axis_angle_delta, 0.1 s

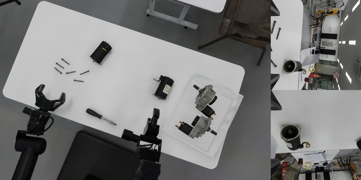R 457 -178 101, 85 15 -51, 52 -4 85, 93. L 405 318 106, 100 -1 -4, -1 -100 8, 107. Camera 430 -98 1156, 9 4 -99, 36 -93 0

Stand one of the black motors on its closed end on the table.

right position: 1.3 0.3 0.2; rotation: -0.90 0.09 0.43 14.8; gripper: 8.8
